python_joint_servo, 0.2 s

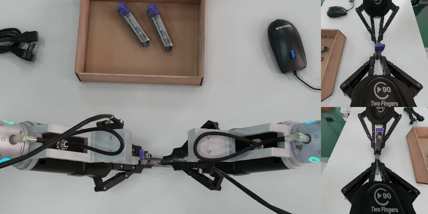R joints 87 -57 -81 49 -52 -66 -5, 404 -11 39, -1 73 -68, 100 1 0, 7. L joints -90 54 81 -56 60 65 -5, 404 34 39, 0 -67 -74, -100 0 0, 16. Camera 299 -2 847, 25 1 -97, 0 -100 -1
right.servo_j([1.521, -0.992, -1.412, 0.847, -0.915, -1.149, -0.080])
right.gripper.move(0.007)
left.servo_j([-1.566, 0.942, 1.412, -0.983, 1.044, 1.131, -0.088])
left.gripper.move(0.016)

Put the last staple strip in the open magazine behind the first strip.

right.servo_j([1.522, -0.997, -1.413, 0.841, -0.915, -1.150, -0.081])
right.gripper.move(0.002)
left.servo_j([-1.566, 0.942, 1.411, -0.984, 1.044, 1.131, -0.087])
left.gripper.move(0.000)
